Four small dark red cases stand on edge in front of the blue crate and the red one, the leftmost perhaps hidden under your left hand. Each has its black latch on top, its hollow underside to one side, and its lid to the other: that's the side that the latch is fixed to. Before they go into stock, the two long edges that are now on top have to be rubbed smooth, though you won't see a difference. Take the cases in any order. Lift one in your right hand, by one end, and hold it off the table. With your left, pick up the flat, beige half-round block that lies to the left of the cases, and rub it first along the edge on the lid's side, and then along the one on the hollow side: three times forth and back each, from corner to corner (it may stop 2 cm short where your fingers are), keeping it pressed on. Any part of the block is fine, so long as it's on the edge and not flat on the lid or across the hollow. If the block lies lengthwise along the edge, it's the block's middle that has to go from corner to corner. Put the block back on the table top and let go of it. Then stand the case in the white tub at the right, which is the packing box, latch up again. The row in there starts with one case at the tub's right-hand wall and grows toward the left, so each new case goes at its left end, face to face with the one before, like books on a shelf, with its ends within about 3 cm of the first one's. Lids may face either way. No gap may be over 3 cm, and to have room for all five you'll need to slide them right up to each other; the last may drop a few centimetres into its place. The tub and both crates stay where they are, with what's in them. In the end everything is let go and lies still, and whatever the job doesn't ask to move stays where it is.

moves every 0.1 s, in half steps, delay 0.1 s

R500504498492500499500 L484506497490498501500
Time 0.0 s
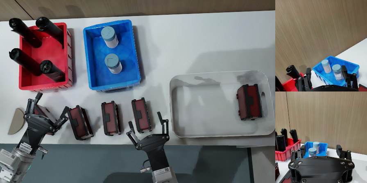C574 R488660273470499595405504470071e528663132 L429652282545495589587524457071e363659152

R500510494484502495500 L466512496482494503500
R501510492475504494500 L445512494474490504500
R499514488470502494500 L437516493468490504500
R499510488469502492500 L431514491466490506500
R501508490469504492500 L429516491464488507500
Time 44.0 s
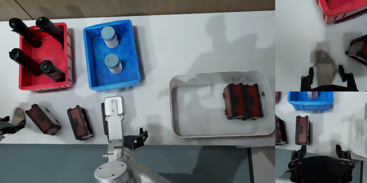C574 R473676263497589546401504486069e544609193 L369710277510588546598499481059e338605186

R457510485
R473524494498498502496
R476538498
R471542494e477508512
R476534496e481502509
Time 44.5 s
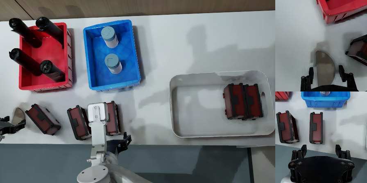C574 R462682261493589545401501484068e538613196 L369710277510588546598499481059e338605186

R484522501
R492518503
R498520500
R498520500
R496518502
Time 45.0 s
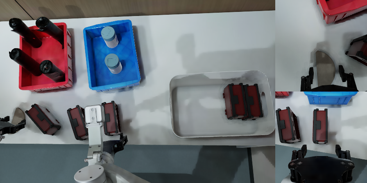C574 R460688261493589545401501484068e535614197 L369710277510588546598499481059e338605186

R498516502
R500516502
R498514500
R498508500
hold
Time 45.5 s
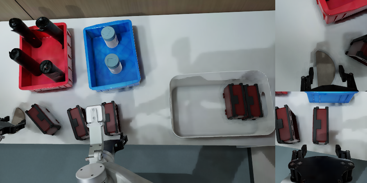C574 R459691262493589545401501484068e533616197 L369710277510588546598499481059e338605186

hold
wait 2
R499520508
R497536516
R497548518
R497548520
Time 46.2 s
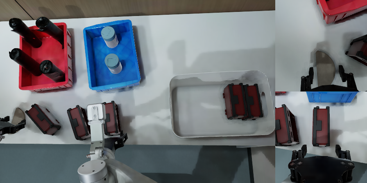C574 R458697265493589545401501484068e531617198 L369710277510588546598499481059e338605186

R499538516
R501530512
R500516506500500502460
R500506500500500502460
R502500500500500500460
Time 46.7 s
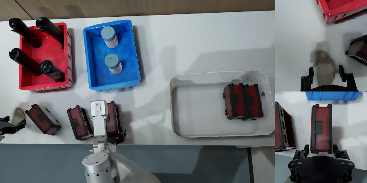C574 R458703267493589545401500484051e528620198 L369710277510588546598499481059e338605186

R500500500500500500460
R502500500500500500460
R502498500500500500460
R500478500
R500456500
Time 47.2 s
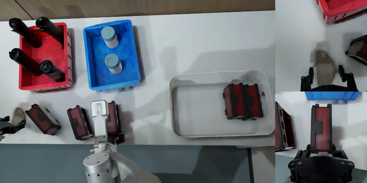C574 R458703267493589544401500484046e528619198 L369710277510588546598499481059e338605186

R498424506
R500408506
R499406508
R498412506
R498446504e506490500
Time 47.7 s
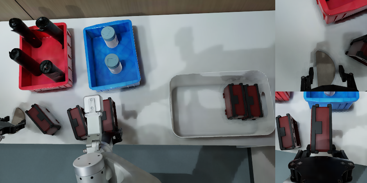C574 R458685267493590544401500484046e532613199 L369710277510588546598499481059e338605186

R498478506e502504498
hold
hold
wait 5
L500508500
L500516500
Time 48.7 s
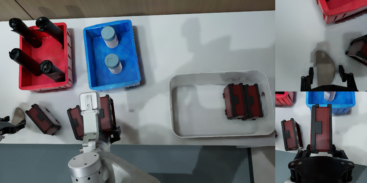C574 R458681267492589545401500484046e532612199 L368710277510588546598499481059e338605186

L502522500
L502522498
L502514498500500502495
L500506498500500502495
L500502498500500502492
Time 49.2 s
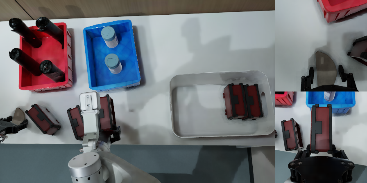C574 R458681267492589545401500484046e532612199 L368713278509588546598500481057e339607187

L502502498500500500492
L502502498500500500492
L502502498500500500492
L500502498500500500492
L500502498500500500492
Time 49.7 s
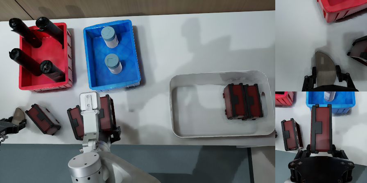C574 R458681267492589545401500484046e532612199 L369713278509588547598500481046e339607187

L500502498498500500495
L500502498498500500495
R498494502502492496490 L500474498500500500506
R496486504504486494490 L500446498504502500500
R492478507506480494490 L499422508516506501500
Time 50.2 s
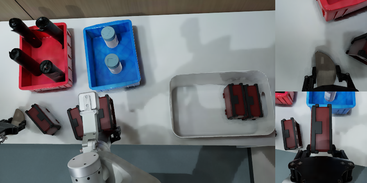C574 R458680268493589545402502480046e532612199 L369711277509588546598500481046e338606186

R490478505505476492490 L499416510524510500500
R494482504504480494490 L498432506522510498500
R492480505506480494490 L500434504524510500500
R492478507507474489490 L506426502528514500500
R492482505506480494490 L504444500522510498500e475496460
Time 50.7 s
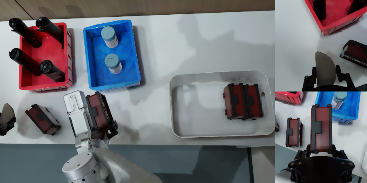C574 R457675269490587547408510462046e533608200 L370693278514578562596505472046e329600177

R492482505506480494490 L510452499524510500500e479502463
R492482505505472490490 L526446498530514500500
R490478507507468487490 L538446493532516500500
R491480509507470487490 L540454493534514500500
R491482509507470489490 L549466490534516500500
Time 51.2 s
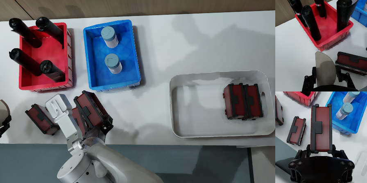C574 R455671271486586549421520442046e533603200 L376679278522559578592514463046e324599169

R491482509507470489490 L551472488532516502500
R492486507507470487490e496452504 L555474488530516502500
R492486507507470487490e494444504 L559474488532516500500
R493484511507468487490 L561476488532518500500
R493486511507468487490 L561478488532518500500
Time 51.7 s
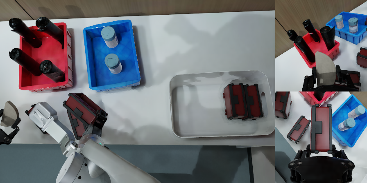C574 R452667273480585550443531424046e532594201 L389671275534533588586528456046e325602168

R493490509507472489490 L561478490532516500500
R492492507507474489490 L565480489532516502500
R496494504505482492490 L566488491524512500500e520536521
R496494504504488496490 L560498494516508499500e519534519
R496498502502492498490 L550500496512506499500
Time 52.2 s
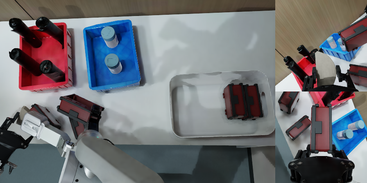C574 R451665274477584549464540416046e531587201 L405666272546509588579540455046e329608173

R498498502500494498490e492480501 L542496499510506499500
Re492482501 L528494500506504500500
R498496502 L522498502
L520500503
L520498503
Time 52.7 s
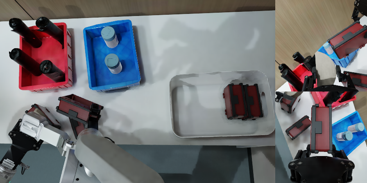C574 R450665275476584549467540415046e530585202 L414666271549505587578542454046e332612177

L516498503
L516498503
L516498503504500500500
L514498503
L510498501
